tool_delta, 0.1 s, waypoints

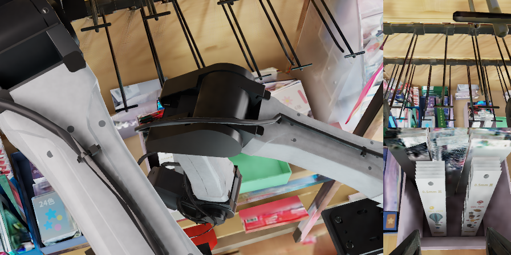R -16 954 417, -19 72 67, 96 -1 28, 57. L -192 403 387, -24 54 81, 96 0 29, 98. Camera 1227, 0 88 47, 100 0 0

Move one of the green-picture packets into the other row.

R502487527500502501501 L500500500
